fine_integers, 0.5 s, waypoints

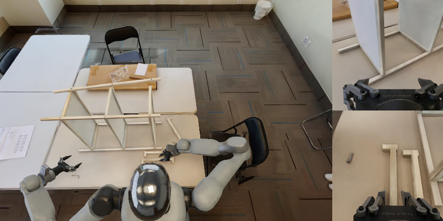R 336 -10 33, -1 57 -82, 100 2 0, 32. L 298 576 150, 69 -42 -59, -51 -86 2, 102. Camera -97 -46 1387, 55 -1 -84, -1 -100 1
33591,-1027,3336,-18580,-18909,-5744,3184,29807,57564,14954,25080,-6752,12626,10179

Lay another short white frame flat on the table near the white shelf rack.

40098,-6784,7308,-21484,-15333,-8526,4998,29807,57564,14954,25080,-6752,12626,10180
